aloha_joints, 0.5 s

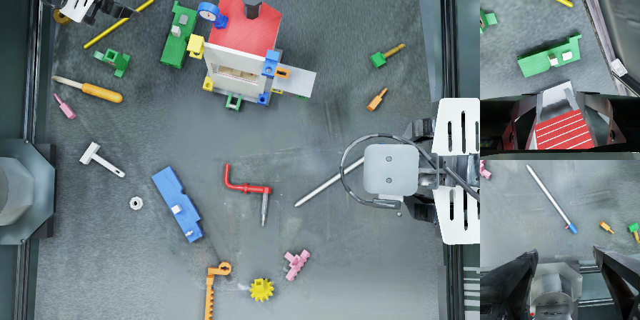R joints -2 -25 23 -3 85 -2, 25 -217 254, 6 13 -99, 100 -1 6, 59. L joints 52 5 12 -14 56 -90, 311 165 166, 10 -35 -93, 83 -48 27, 34. Camera 2 -2 719, 8 1 -100, -1 -100 -1
[0.906, 0.084, 0.208, -0.239, 0.979, -1.569, 0.56, -0.030, -0.433, 0.393, -0.054, 1.477, -0.036, 0.98]

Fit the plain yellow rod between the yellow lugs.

[0.991, 0.171, 0.236, -0.025, 1.025, -2.346, 0.56, 0.238, -0.582, 0.603, 0.015, 1.546, -0.037, 0.99]
